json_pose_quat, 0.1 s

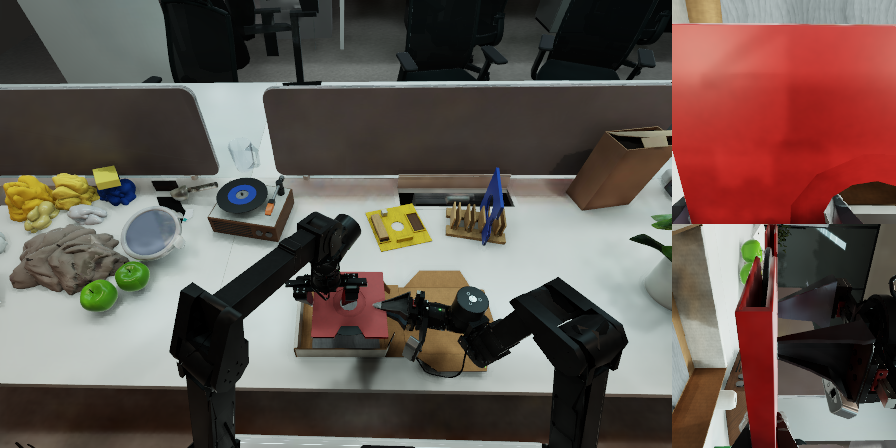R 304 -2 121, 16 99 0, 0 0 100, 8. L 311 116 123, 0 1 -100, 1 -100 -1, 61. Camera -66 76 819, 66 3 -75, 2 -100 -2
{"right": {"position": [0.304, -0.002, 0.121], "rotation": [0.059, 0.057, 0.704, 0.705], "gripper": 0.008}, "left": {"position": [0.311, 0.116, 0.123], "rotation": [0.003, -1.000, -0.007, 0.000], "gripper": 0.061}}

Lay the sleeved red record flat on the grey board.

{"right": {"rotation": [0.059, 0.057, 0.705, 0.705], "gripper": 0.000}, "left": {"gripper": 0.021}}
